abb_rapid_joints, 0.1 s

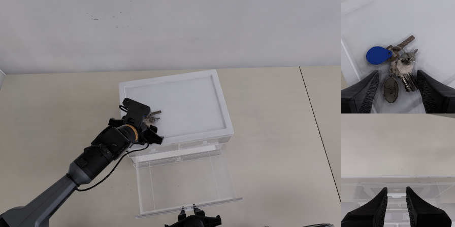R joints 107 80 -34 -45 59 -61, 102 -87 112, 60 8 -80, -14 99 0, 28. L joints -45 92 -81 14 52 -24, 342 49 244, 52 -20 -83, -39 -92 -2, 58. Camera 55 -40 940, 43 1 -90, -2 -100 -2
T_ROB_R: MoveAbsJ [106.8,79.7,-34.2,-45.3,58.9,-61.3], vmax, fine, tool0;
T_ROB_R: g_MoveTo 28.4;
T_ROB_L: MoveAbsJ [-44.9,92.2,-81.3,13.5,52.0,-23.6], vmax, fine, tool0;
T_ROB_L: g_MoveTo 58.2;

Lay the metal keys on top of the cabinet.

T_ROB_R: g_MoveTo 19.3;
T_ROB_L: MoveAbsJ [-46.0,91.5,-88.7,12.7,60.3,-22.7], vmax, fine, tool0;
T_ROB_L: g_MoveTo 68.4;
